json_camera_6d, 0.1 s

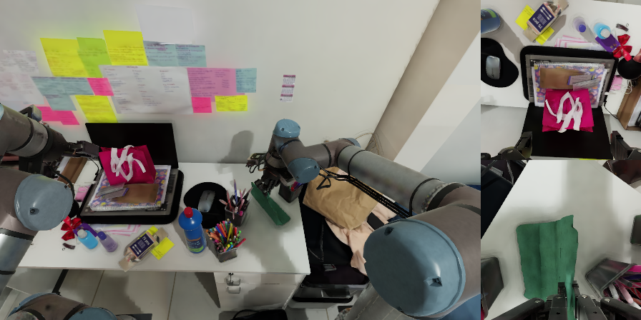R 99 122 964, -13 70 70, -86 27 -44, 9. L -436 -9 681, -5 20 98, -100 5 -6, 88. Camera 947, 2 -66 -75
{"right": {"position": [0.099, 0.122, 0.964], "rotation": [0.495, 0.661, -0.564, -0.859, 0.271, -0.435], "gripper": 0.009}, "left": {"position": [-0.436, -0.009, 0.681], "rotation": [0.060, 0.979, -0.195, -0.997, 0.049, -0.059], "gripper": 0.088}}

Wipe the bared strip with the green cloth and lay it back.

{"right": {"position": [0.142, 0.195, 0.913], "rotation": [0.596, 0.610, -0.523, -0.794, 0.352, -0.495], "gripper": 0.000}, "left": {"position": [-0.436, -0.009, 0.681], "rotation": [0.060, 0.979, -0.195, -0.997, 0.049, -0.058], "gripper": 0.088}}
